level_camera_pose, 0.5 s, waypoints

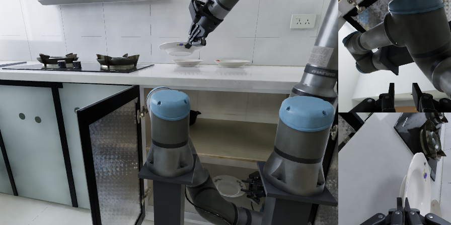R 81 3 922, -51 64 57, -18 -73 66, 5. L 313 557 722, -85 -38 -37, -17 86 -48, 31. Camera 863, 0 31 95, 100 0 0
R520501481449564557482427566005 L578639430415462463483586452031

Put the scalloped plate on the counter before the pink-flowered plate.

R520517500459561568480422559000 L578639430416462462482586452031
